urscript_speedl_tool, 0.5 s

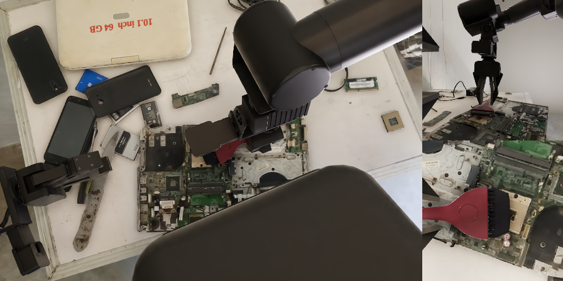R 74 719 154, -6 100 2, -36 -4 93, 28. L -186 622 85, 93 0 37, 0 100 -1, 48. Camera 758, 0 98 19, 100 0 0

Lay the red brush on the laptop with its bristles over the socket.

speedl(in_tool([0.008, 0.088, -0.146, 0.00, 0.00, 0.00]), a=5) # right
rq_move(184) # right
speedl(in_tool([0.000, 0.000, 0.000, 0.00, 0.00, 0.00]), a=5) # left
rq_move(140) # left
